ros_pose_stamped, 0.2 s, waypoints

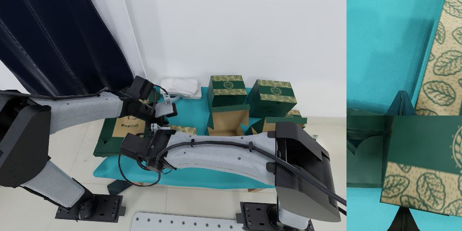R 172 66 61, 36 5 -93, 11 -99 -1, 0. L 312 67 66, 18 -57 -80, -97 -22 -6, 0. Camera -22 6 623, 55 5 -83, 5 -100 -3
right_pose: {position: {x: 0.1717, y: 0.0658, z: 0.0610}, orientation: {x: -0.981, y: -0.056, z: -0.185, w: 0.014}}
right_gripper: {position: 0.0000}
left_pose: {position: {x: 0.3122, y: 0.0667, z: 0.0656}, orientation: {x: 0.735, y: -0.600, z: 0.263, w: 0.175}}
left_gripper: {position: 0.0000}

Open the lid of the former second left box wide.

right_pose: {position: {x: 0.1703, y: 0.0403, z: 0.0549}, orientation: {x: -0.982, y: -0.082, z: -0.171, w: 0.004}}
left_pose: {position: {x: 0.2989, y: 0.0601, z: 0.0506}, orientation: {x: 0.751, y: -0.587, z: 0.246, w: 0.173}}
